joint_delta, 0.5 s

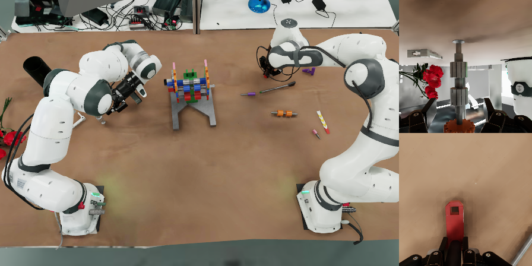R joints -15 47 31 -95 -29 133 74, 657 -371 25, -1 1 -100, -70 -71 -1, 23. L joints -28 53 0 -85 25 62 18, 413 460 99, -66 72 -22, -74 -67 1, 63. Camera -177 3 1172, 39 0 -92, -1 -100 0

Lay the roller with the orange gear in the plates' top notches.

R500500500500500500500477 L512458503406510556481501
